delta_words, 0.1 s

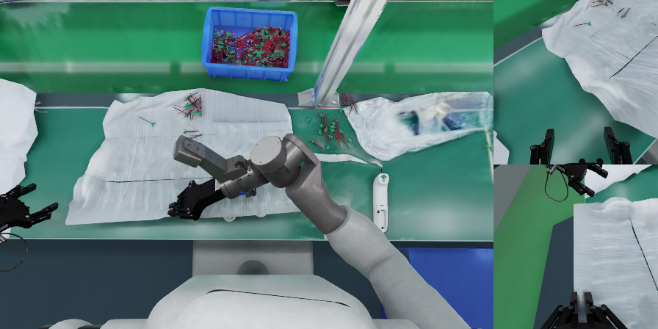R -165 720 56, -83 45 -32, -3 54 84, 9. L -477 751 85, 44 70 57, 79 0 -61, 64. Camera 854, -1 98 21, 100 1 0

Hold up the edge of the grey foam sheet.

R left 4 up 30 away 30 tipnear 9 close 9 L tipaway 0 close 1
